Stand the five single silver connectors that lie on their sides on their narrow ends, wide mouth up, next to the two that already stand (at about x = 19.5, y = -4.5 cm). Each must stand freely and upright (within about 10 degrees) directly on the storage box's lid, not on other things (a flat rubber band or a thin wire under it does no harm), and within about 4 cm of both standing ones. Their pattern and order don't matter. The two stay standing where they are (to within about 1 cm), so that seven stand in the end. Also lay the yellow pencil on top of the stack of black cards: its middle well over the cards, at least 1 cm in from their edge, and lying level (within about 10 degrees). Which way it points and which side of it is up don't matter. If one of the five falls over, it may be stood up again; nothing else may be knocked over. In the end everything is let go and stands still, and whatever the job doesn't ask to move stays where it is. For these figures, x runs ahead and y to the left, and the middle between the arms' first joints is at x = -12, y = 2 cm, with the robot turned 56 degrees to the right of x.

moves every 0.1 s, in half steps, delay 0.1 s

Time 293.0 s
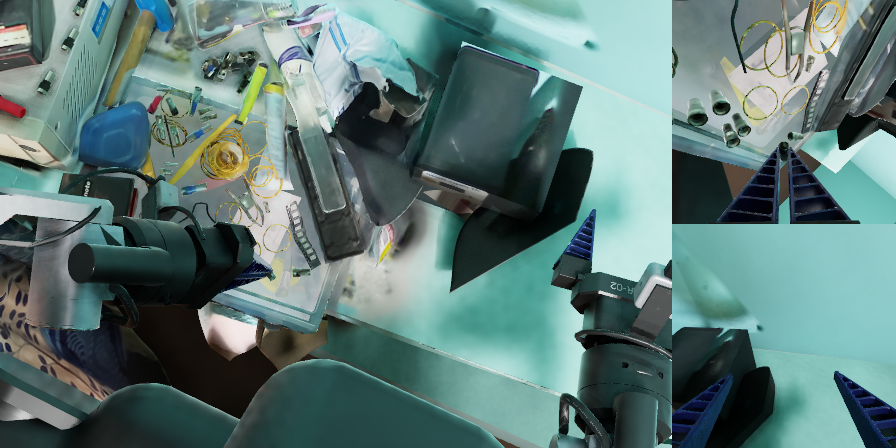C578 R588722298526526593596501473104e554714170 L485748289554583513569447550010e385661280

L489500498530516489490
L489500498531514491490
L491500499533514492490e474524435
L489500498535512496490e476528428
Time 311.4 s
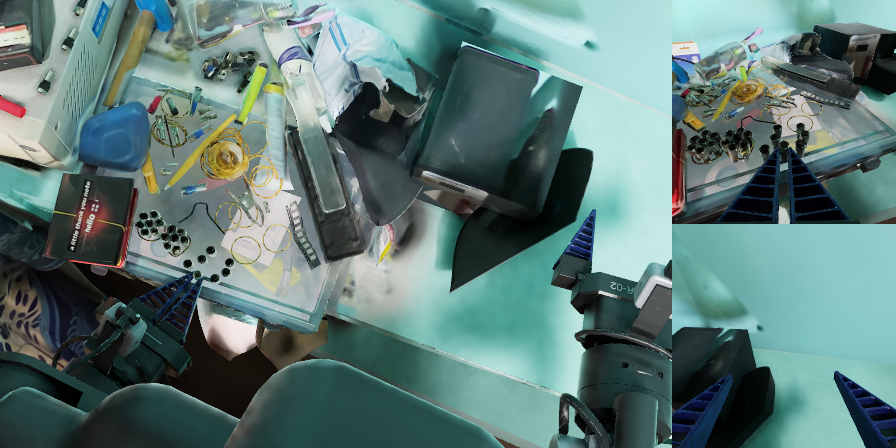C578 R588722298526526593596501473103e554714170 L464749288557525578581500441010e385679214

L499510498
L499506498
L501506496
L501506497500500500514
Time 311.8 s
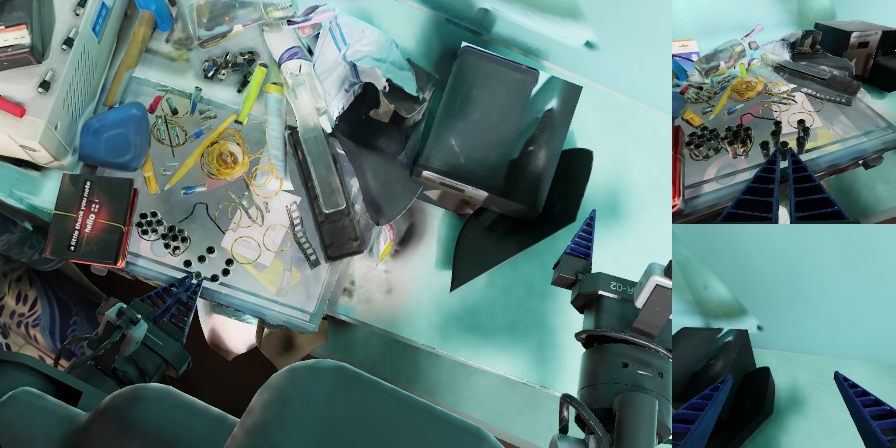C578 R588722298526526593596501473103e554714170 L464751288557525578581500441010e385680214

L501504497498500501507
L499502498498500501505
hold
hold
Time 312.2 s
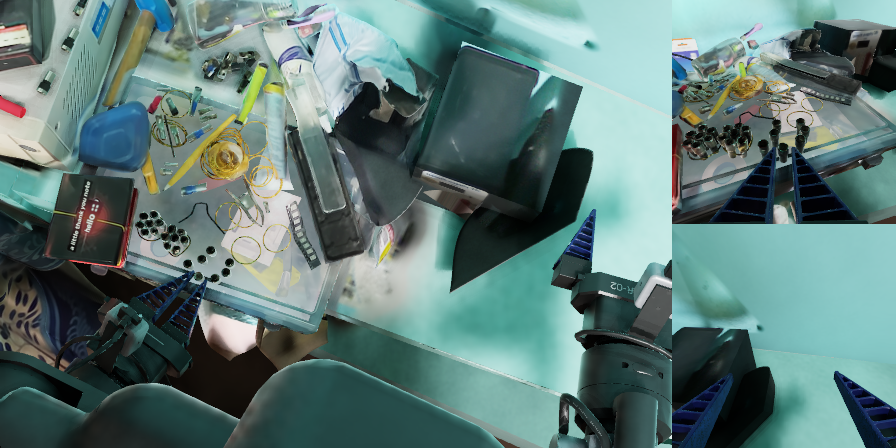C578 R588722298526526593596501473103e554714170 L464751288557526578581500441018e385680214

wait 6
L495480491
L490460484
L489464517489508506500
L489480553477516513500
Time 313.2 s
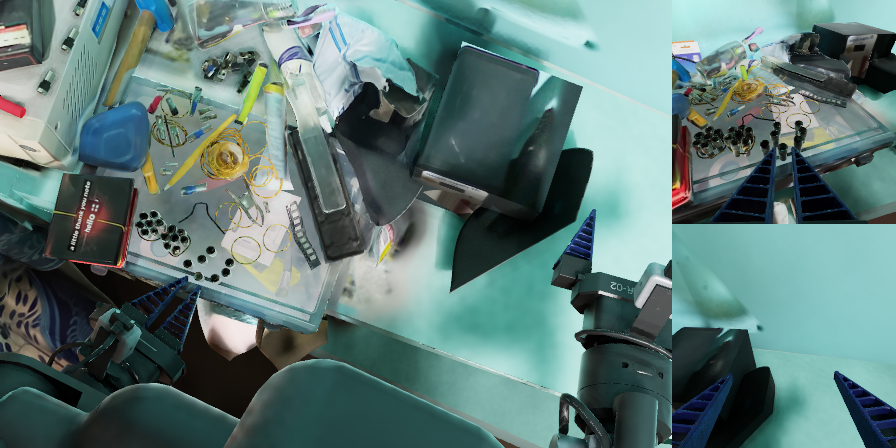C578 R588722298526526593596501473103e554714170 L462748287557529577580499440018e383675214

L492476571474520511500
L493474569475522507500
L490478572477522508500e500516513
L487482575478520510500
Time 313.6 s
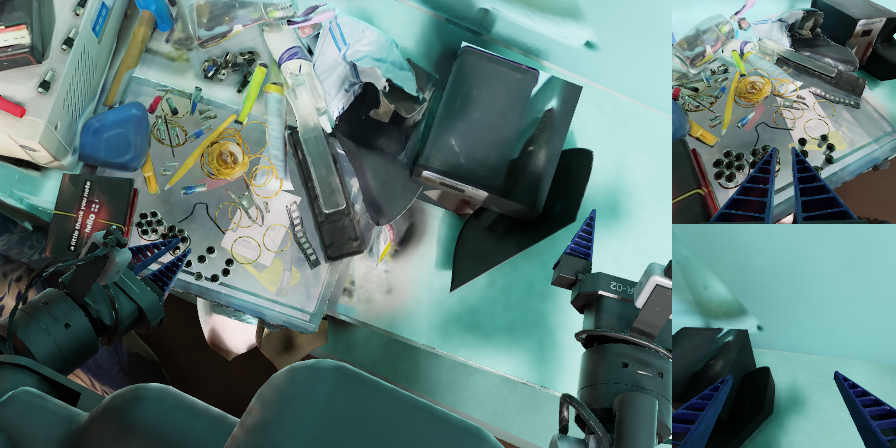C578 R588722298526526593596501473103e554714170 L460746298565548559571491430018e379669220

L486482562485510505500
L489490557492502513500
L492500548492496518500
L498490547497496516500e517552517
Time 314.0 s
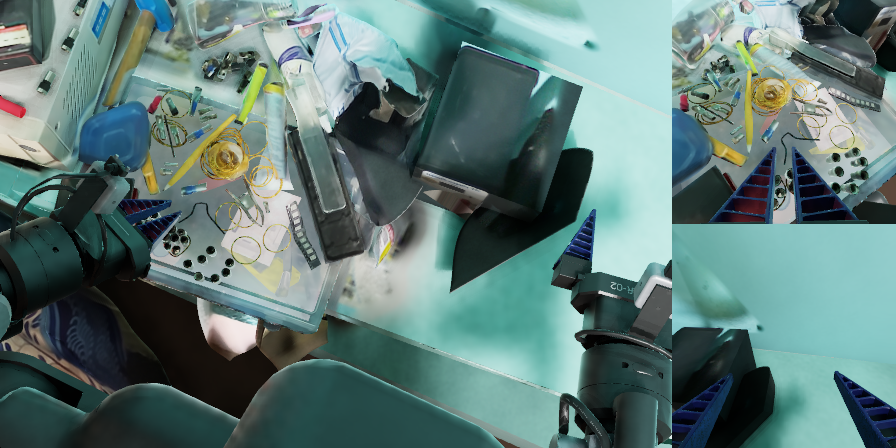C578 R588722298526526593596501473103e554714170 L457745310563561549568488428018e379674226

L498492537498496511500e513542519
L501492532500494511500
L501496525502494512500
L505494519503496508500
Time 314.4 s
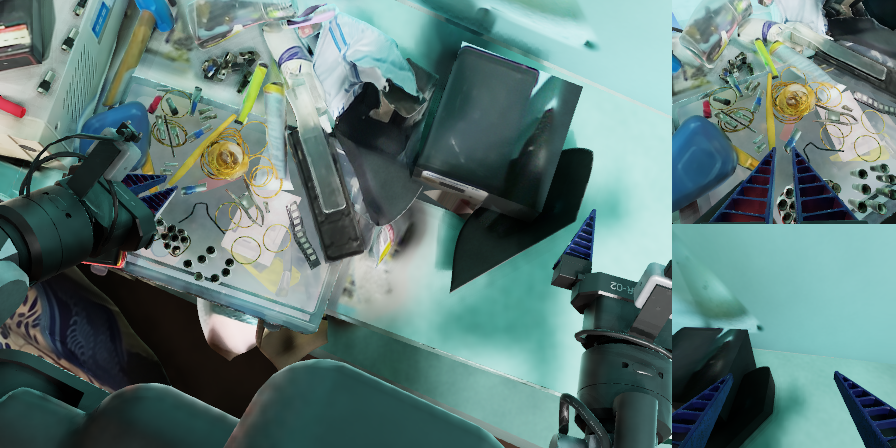C578 R588722298526526593596501473103e554714170 L455745317554568550572493431018e381682230

L505496513500496506500
L502498512500496506500
L504496511502498506500
L504496511501498504500
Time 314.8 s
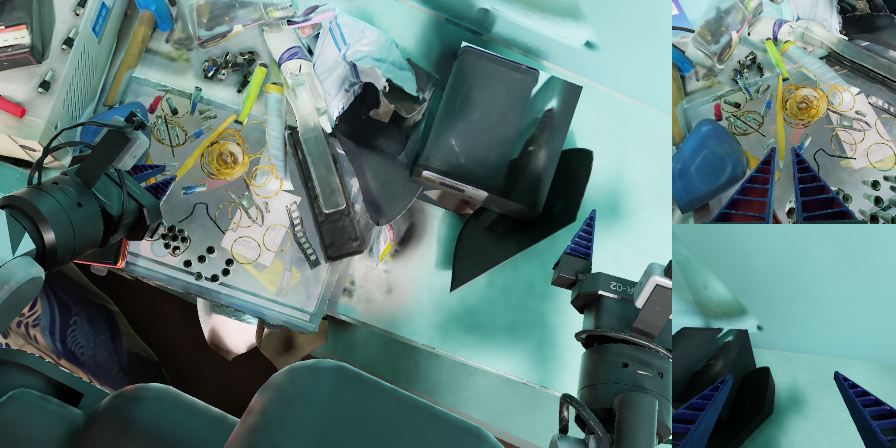C578 R588722298526526593596501473103e554714170 L455745320548571552575498434018e383687232

L504498511499498504500
L503498509
L506496504
L504498501
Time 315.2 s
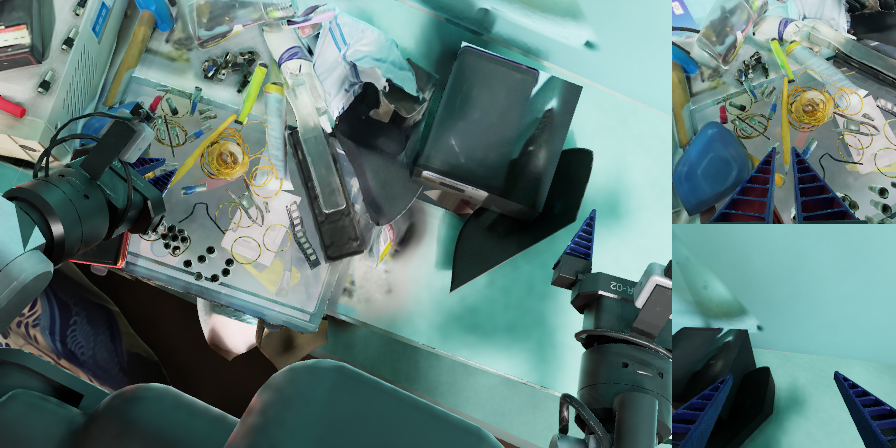C578 R588722298526526593596501473103e554714170 L455745321545572552576500435018e384689235

hold
L503498501
L503498501
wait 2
L508514505494498506500
L515526512489498510500
L516526515489500510500
L506520511492500507500
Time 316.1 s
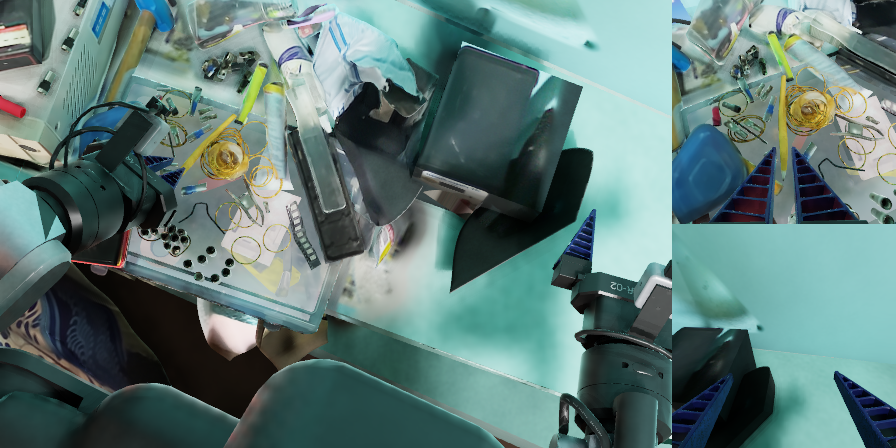C578 R588722298526526593596501473103e554714170 L457748323542577549576500435018e386692240

L503516508
L501518504
L501518504
L501514504
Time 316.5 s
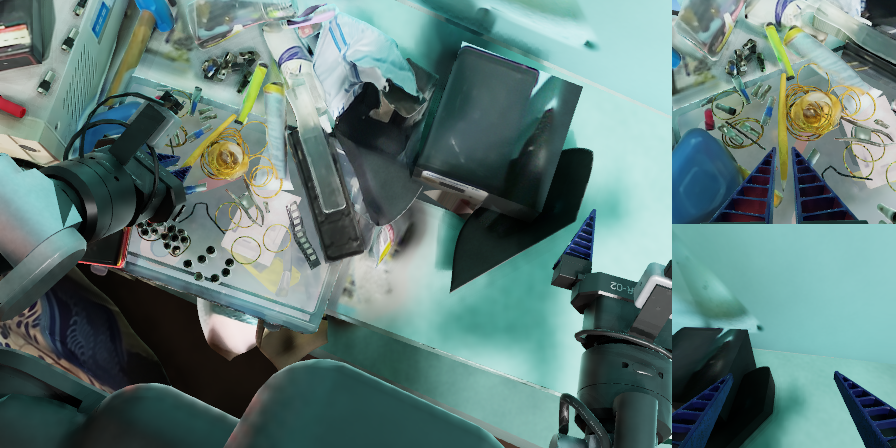C578 R588722298526526593596501473103e554714170 L458751324540579547576500435018e387694244

L499512504
L499512503
L499512503
L501510502
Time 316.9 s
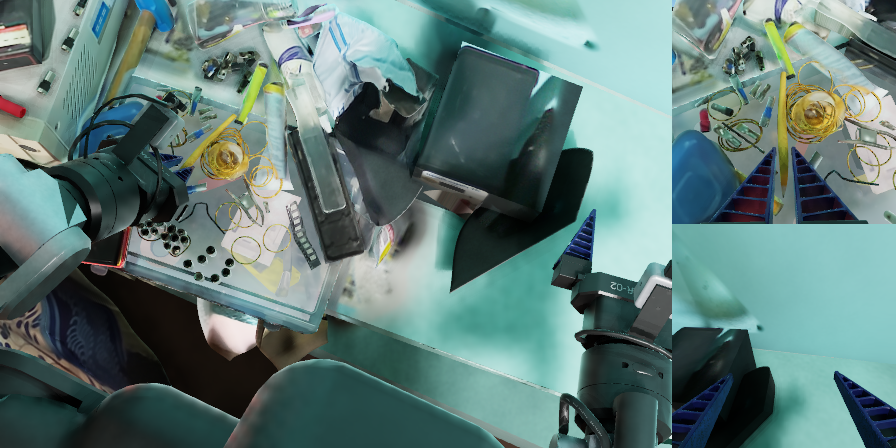C578 R588722298526526593596501473103e554714170 L459753324540579547576500435018e388695244

L499506503
L498506501
L498504501500500500482
L498504501500500500482
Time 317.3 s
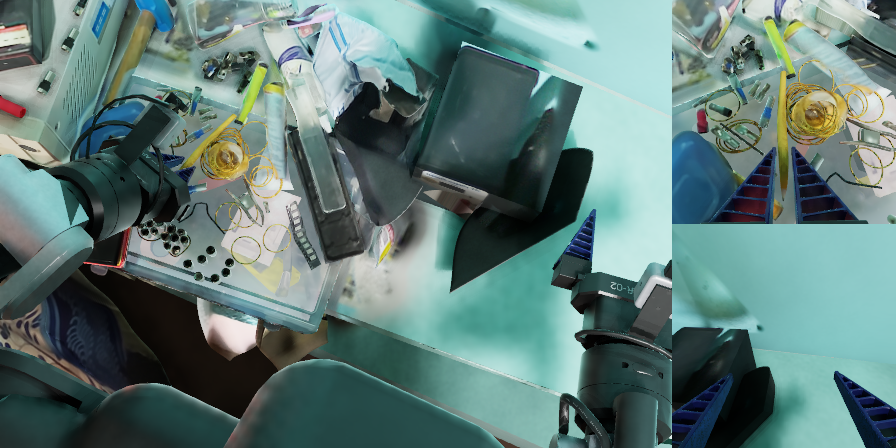C578 R588722298526526593596501473103e554714170 L459754325540579547576500435013e388695244

L498504501500500500492
L497504499500500500492
L497502499498500501492
L497502499
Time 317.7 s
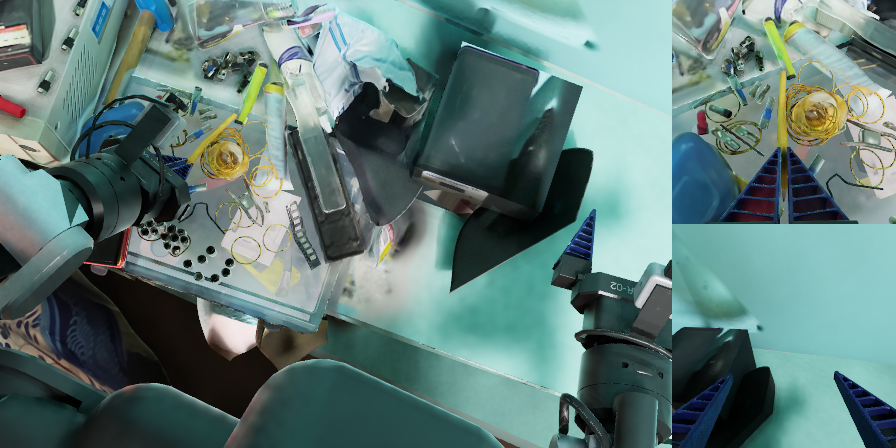C578 R588722298526526593596501473103e554714170 L459754325540578547576500435008e388695244

hold
hold
hold
L497490499
L497478499
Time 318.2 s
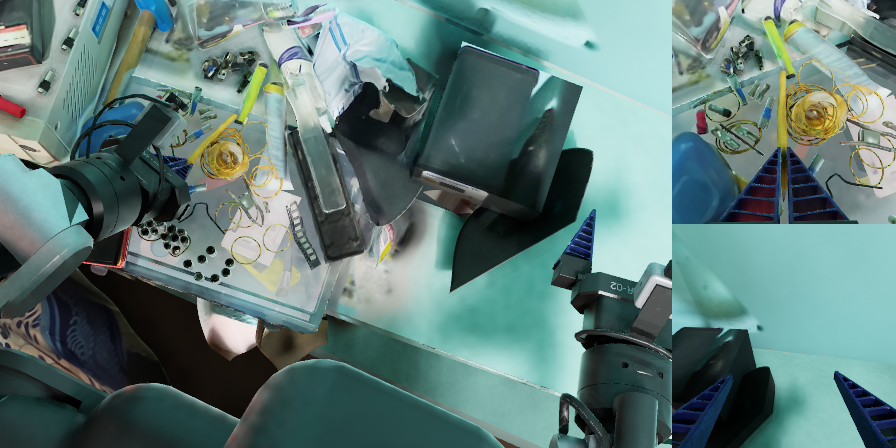C578 R588722298526526593596501473103e554714170 L459754325540579547576500435008e388695245

L499454503
L499436504
L477446489515498499492
L457466469523496498492
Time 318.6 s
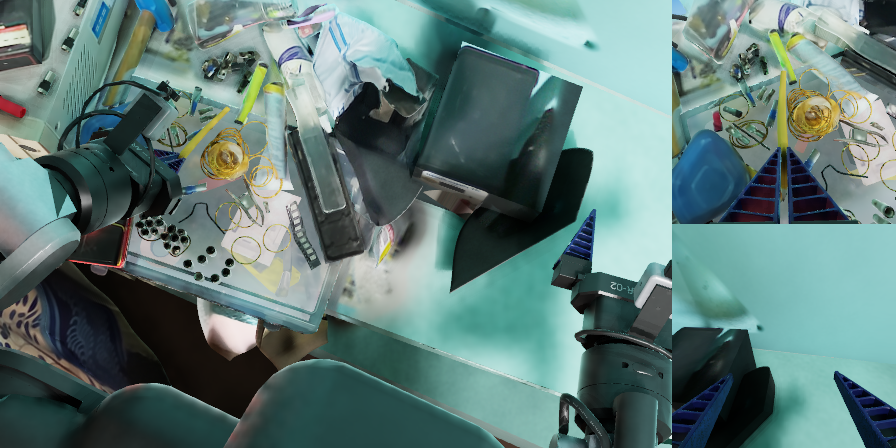C578 R588722298526526593596501473103e554714170 L457746325540578548577501436008e386691244

L457484458516496498492
L457482463512498498492e497462403
L450480461511502496492e494444407
L450482463507500495492
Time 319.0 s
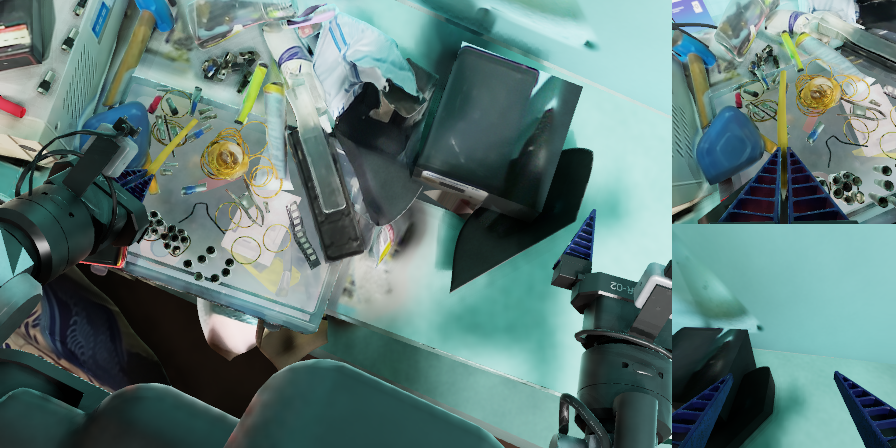C578 R588722298526526593596501473103e554714170 L448742317540572557577506437008e384684225

L448486463499500498492
L451488465496502499492
L450492467
L469494479
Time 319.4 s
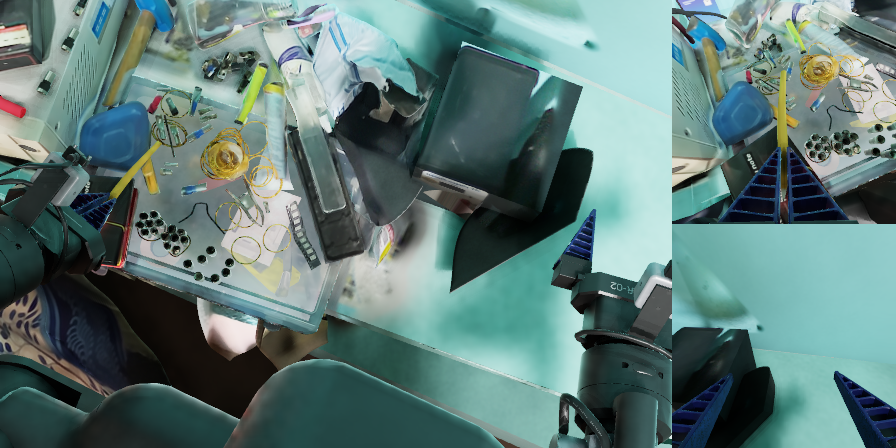C578 R588722298526526593596501473103e554714170 L438740309542571556577504437008e381670215

L477500483492500503492
L479502484491502503492
L476504487493502505492
L481504490494502502492
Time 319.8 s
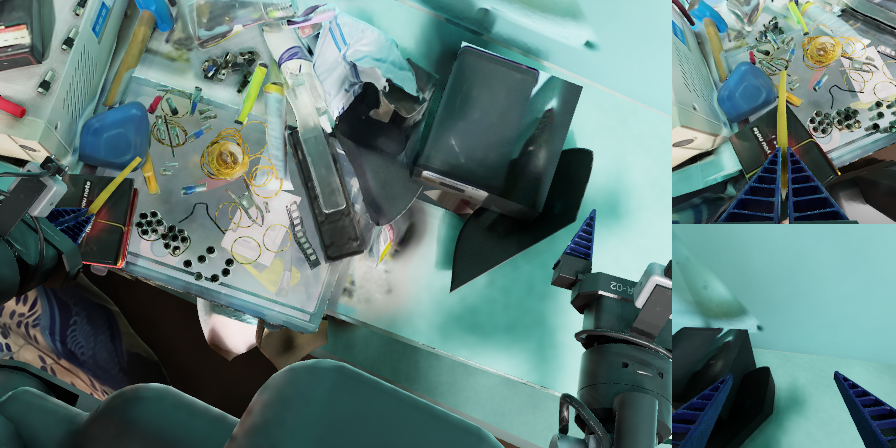C578 R588722298526526593596501473103e554714170 L432740305541575552577503436008e380661214

L487502492494502502492
L489500493e499494498
L492500495498500501492e501498496
L492500496496500501492
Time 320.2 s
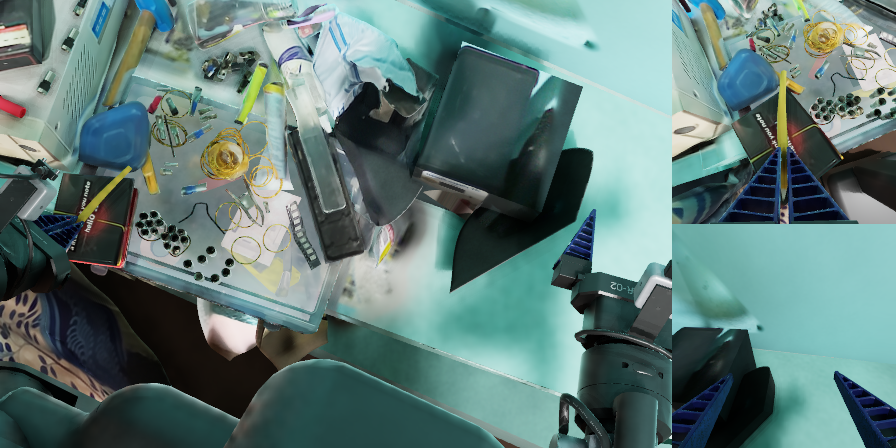C578 R588722298526526593596501473103e554714170 L429741303540577549577501436008e379658214

L494500496
L494498496498502501492
L494500496
hold
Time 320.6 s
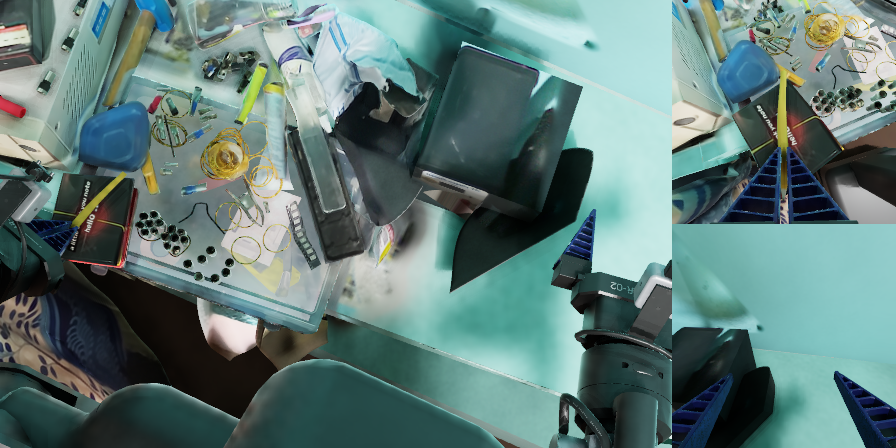C578 R588722298526526593596501473103e554714170 L427742302540579547576500435008e379656215

hold
L503496501
L503496501
L503498501
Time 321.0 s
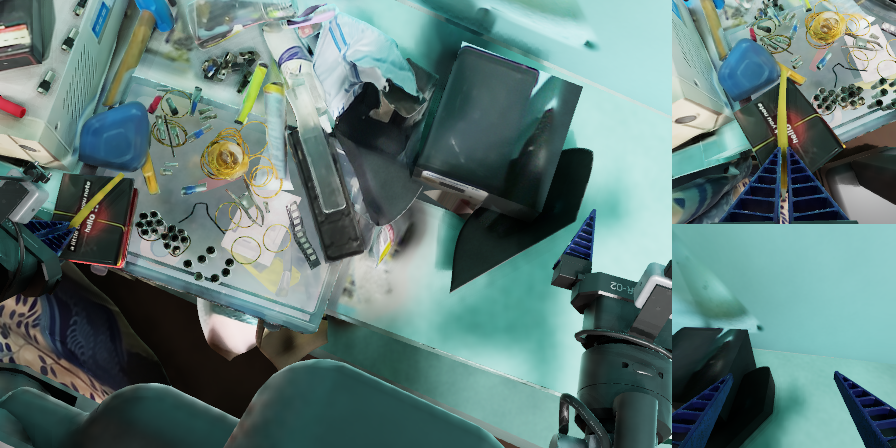C578 R588722298526526593596501473103e554714170 L427742302540579547576500435008e379656215

L503498501
L503498501
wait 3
L503506501
L503512501
L500516500
L497514499
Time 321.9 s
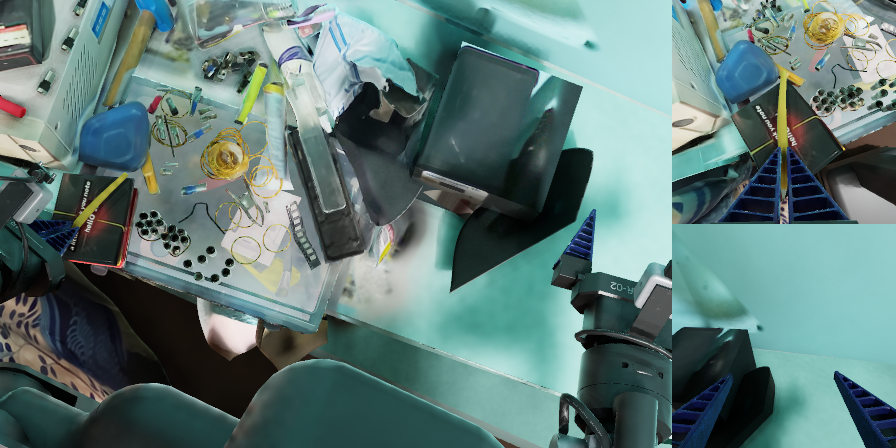C578 R588722298526526593596501473103e554714170 L428743302540578547576501435008e379657215

L497512499
L498512501
L496510501
L496508501
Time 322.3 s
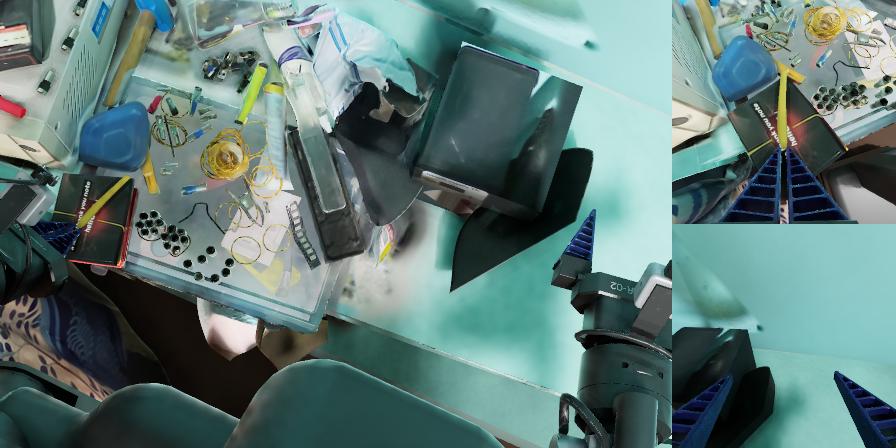C578 R588722298526526593596501473103e554714170 L428745302540578547576501435008e379658215

L497508499
L497506499498500501516
L497504499498498501516
L498502501498498501513
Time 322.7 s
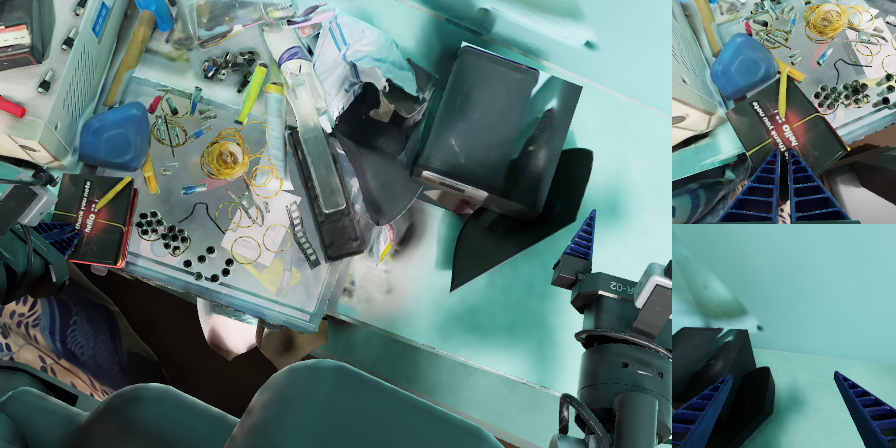C578 R588722298526526593596501473103e554714170 L428746302540579547576500435016e379659215

hold
hold
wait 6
L497482497
L493462492
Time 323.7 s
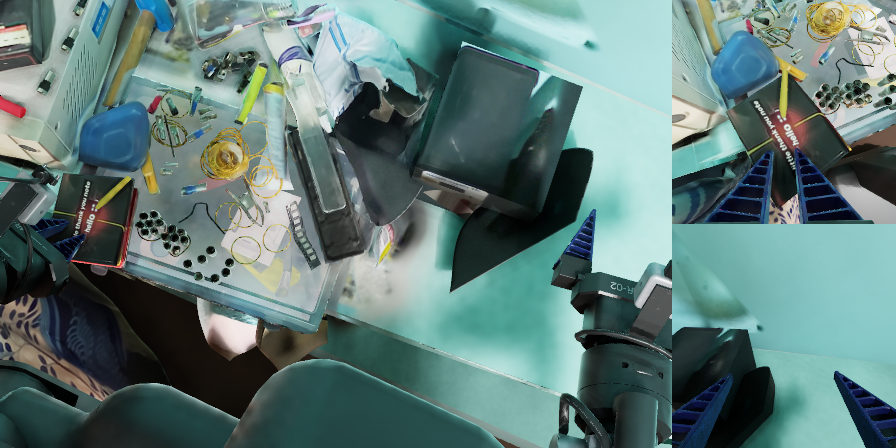C578 R588722298526526593596501473103e554714170 L428745302540579547577500436023e379658215

L490448491
L491440493
L494462494
L497490497
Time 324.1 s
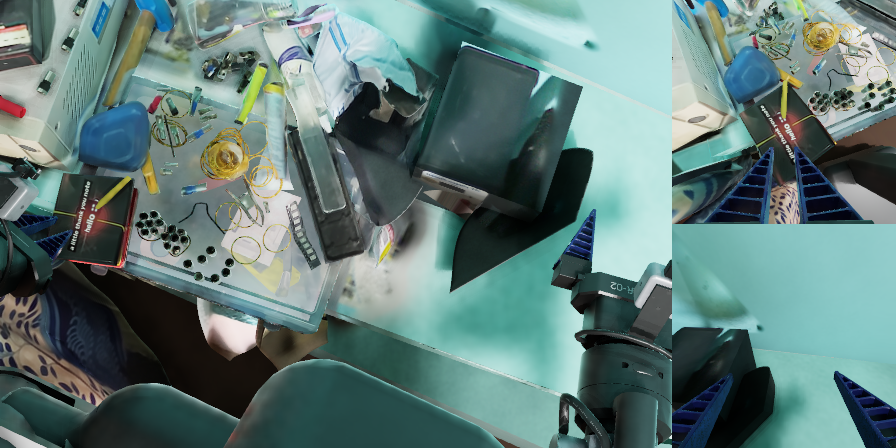C578 R588722298526526593596501473103e554714170 L426735301540579547576500435023e379651213

hold
hold
hold
hold
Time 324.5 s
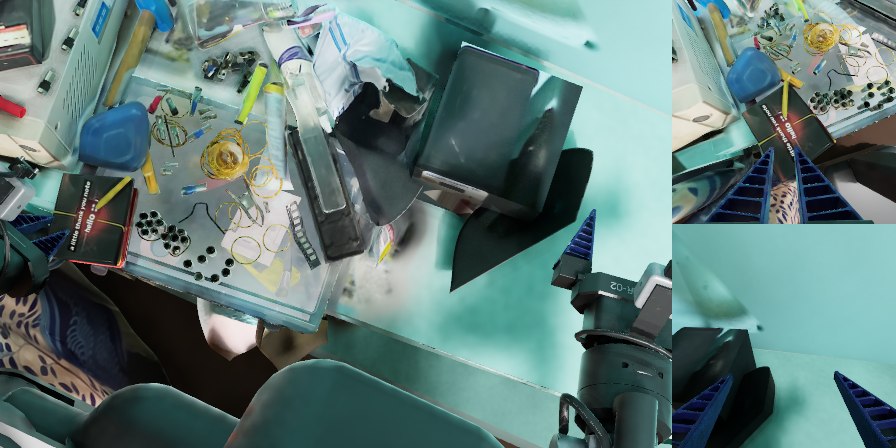C578 R588722298526526593596501473103e554714170 L426735301539579547576500436023e380649213

hold
hold
hold
hold
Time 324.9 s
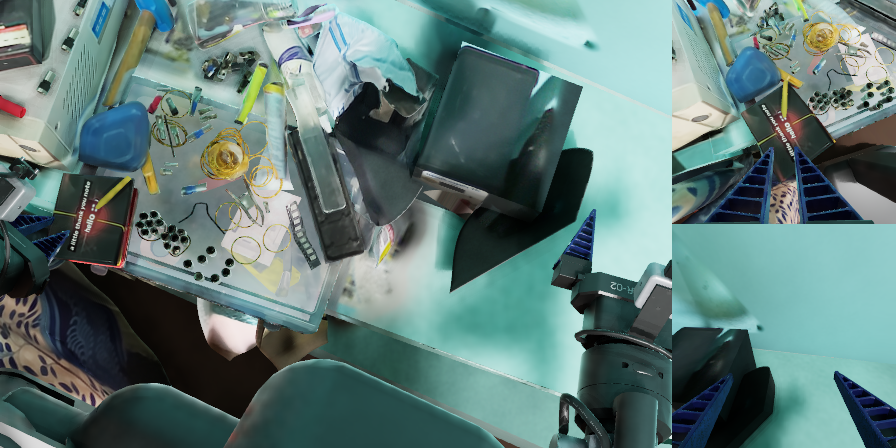C578 R588722298526526593596501473103e554714170 L426735300540579547576500436023e380649213

hold
hold
hold
hold
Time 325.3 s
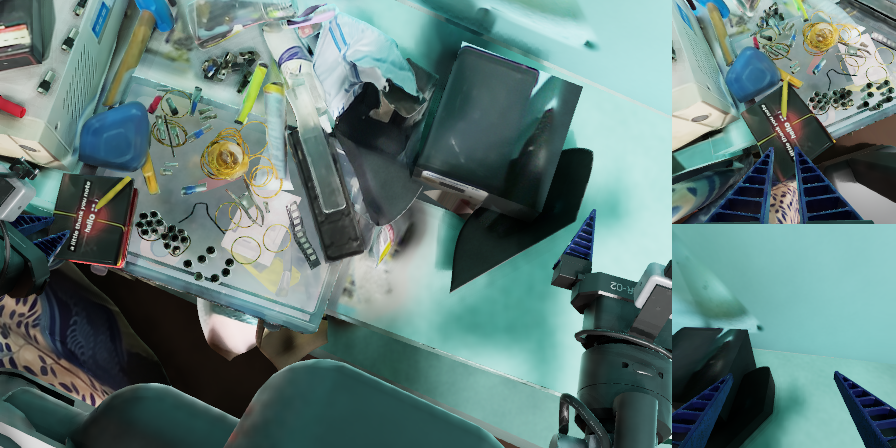C578 R588722298526526593596501473103e554714170 L426735300540579547576500436023e380649213

hold
hold
hold
hold
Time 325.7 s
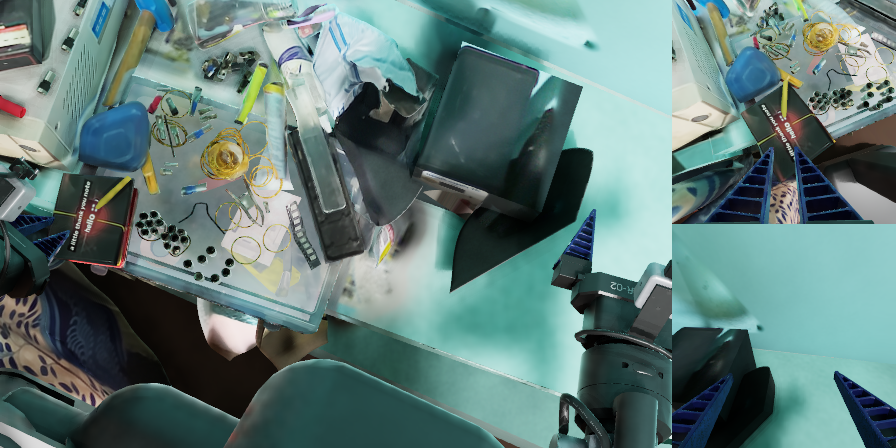C578 R588722298526526593596501473103e554714170 L426735300540579547576500436023e380649213

done
